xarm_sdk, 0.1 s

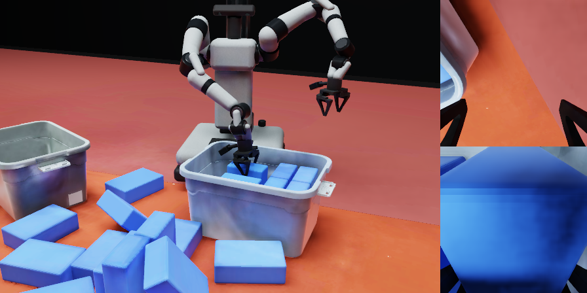R 419 116 203, 6 16 -99, -96 27 -1, 68. L 245 429 416, 0 0 -100, -76 64 0, 89. Base. Camera 1971 268 875, -93 -16 -34, -17 99 0
right.set_servo_cartesian([419.0, 115.7, 203.1, -179.2, 9.5, -105.5])
right.set_gripper_position(644)
left.set_servo_cartesian([244.6, 428.7, 415.5, -179.8, 0.1, -130.1])
left.set_gripper_position(844)
base.move(0.0, 0.0, 0.0)

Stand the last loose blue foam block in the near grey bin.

right.set_servo_cartesian([418.0, 116.7, 201.1, -179.0, 9.7, -105.4])
right.set_gripper_position(849)
left.set_servo_cartesian([244.8, 428.7, 415.5, -179.7, 0.0, -130.2])
left.set_gripper_position(843)
